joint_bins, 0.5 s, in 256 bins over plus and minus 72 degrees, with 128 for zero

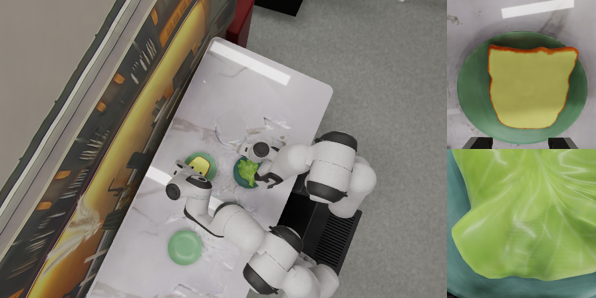R joints 2 22 1 -157 13 176 -60, 366 -222 15, -4 2 -100, 100 7 -3, 76. L joints -27 38 11 -100 -40 133 -24, 616 -26 112, -8 -36 -93, 98 -19 -1, 39. Camera 483 -63 1361, 4 -9 -99, -92 -40 0

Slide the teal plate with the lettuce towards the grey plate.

130 128 126 128 127 127 129 255 128 128 128 129 128 128 128 130
